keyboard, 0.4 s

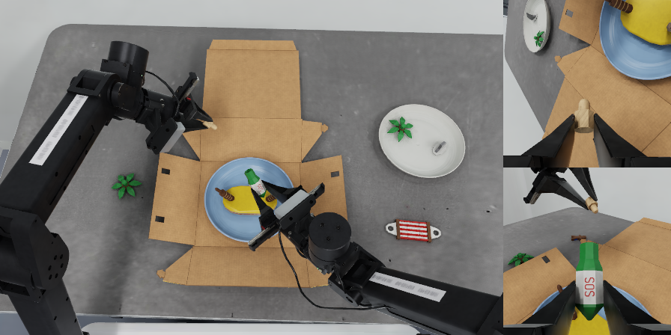R 18 697 302, -63 20 75, 77 -1 64, 22. L -88 662 430, 73 66 17, -59 74 -34, 15. Camera 848, 0 89 45, 100 0 0

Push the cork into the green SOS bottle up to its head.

R> x22 L> d39 r31 s49 i11 e19 j10 x15
